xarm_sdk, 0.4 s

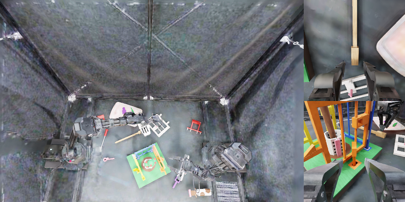R -48 -139 86, 36 90 -26, 93 -37 0, 37. L 167 36 50, 0 0 -100, 91 42 0, 37. Camera -197 -1 1249, 44 -2 -90, 2 -100 3
right.set_servo_cartesian([-47.8, -139.5, 86.0, 179.3, -75.1, 68.7])
right.set_gripper_position(479)
left.set_servo_cartesian([167.2, 36.1, 49.8, -179.9, 0.2, 114.7])
left.set_gripper_position(477)

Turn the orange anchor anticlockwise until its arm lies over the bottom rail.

right.set_servo_cartesian([-45.3, -128.3, 85.9, 181.1, -75.3, 65.1])
left.set_servo_cartesian([167.8, 35.5, 52.2, -180.1, 0.6, 114.5])
left.set_gripper_position(484)
